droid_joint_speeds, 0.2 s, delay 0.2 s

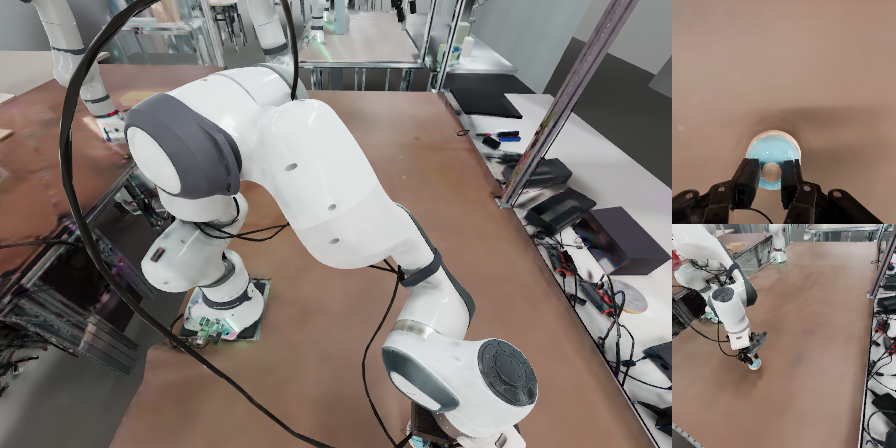R joints -16 18 -14 -125 4 144 -27, 482 -285 73, -1 -4 -100, -9 -100 4, 20. Camera 294 -375 776, -2 69 -72, 100 3 0

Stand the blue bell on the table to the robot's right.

[-0.02, 0.07, 0.01, 0.04, 0.02, 0.02, -0.04, 1.00]
